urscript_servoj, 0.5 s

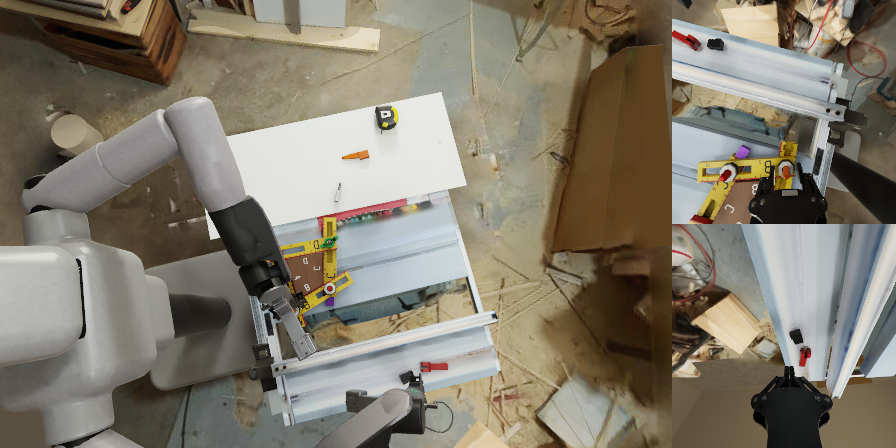R joints 94 39 -110 -58 -34 -48 45, 609 -318 72, 33 -8 -94, 22 98 0, 0. L joints -102 12 118 -101 -112 46 12, 351 -69 39, 7 -25 -97, -96 -29 0, 41. Camera 460 -84 1135, 4 18 -98, 97 -23 0
servoj([1.6365, 0.6735, -1.9242, -1.0047, -0.5997, -0.8294, 0.7880]) # right
rq_move(255) # right
servoj([-1.7854, 0.2171, 2.0665, -1.7554, -1.9564, 0.8105, 0.2093]) # left
rq_move(106) # left

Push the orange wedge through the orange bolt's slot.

servoj([-1.8319, 0.2344, 2.0436, -1.7728, -1.9845, 0.8452, 0.2006]) # left
rq_move(33) # left
